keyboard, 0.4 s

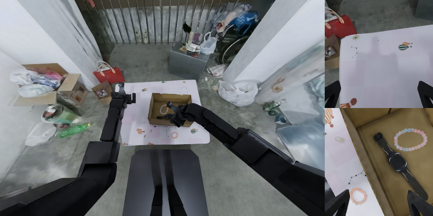R 74 528 234, -39 89 23, 49 -1 87, 74. L -252 505 399, -10 53 84, 99 14 3, 99. Base. Camera 688, 0 87 50, 100 0 0

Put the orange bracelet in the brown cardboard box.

R> d10 f20 s43 i2 e10 j1 L> x1
